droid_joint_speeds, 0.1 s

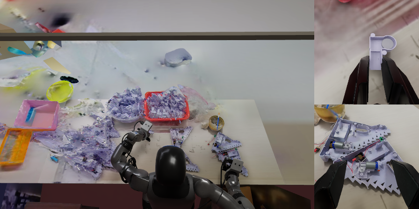R joints 60 -68 -12 -24 74 -26 -12, 164 -360 87, 85 -26 -46, -29 -96 1, 58. L joints -51 57 -31 -3 -73 68 13, 329 137 36, 46 -28 -84, -51 -86 2, 14. Camera -120 45 1102, 54 3 -84, 5 -100 -1

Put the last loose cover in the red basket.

[0.00, 0.00, 0.00, 0.00, 0.00, 0.00, 0.00, 0.27, -0.20, -0.02, 0.06, 0.08, -0.14, 0.20, 0.10, 1.00]
